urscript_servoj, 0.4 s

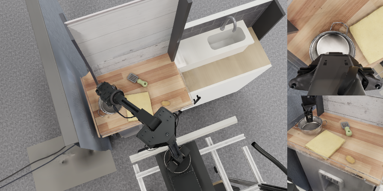R joints 29 15 17 1 55 69, 291 157 63, -1 1 -100, -70 -72 0, 33. Camera 42 108 975, 24 -9 -97, -34 -94 0
servoj([0.4995, 0.2657, 0.2948, 0.0144, 0.9566, 1.2080])
rq_move(105)

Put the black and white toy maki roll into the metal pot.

servoj([0.5103, 0.2784, 0.3052, 0.0002, 0.9223, 1.2135])
rq_move(255)
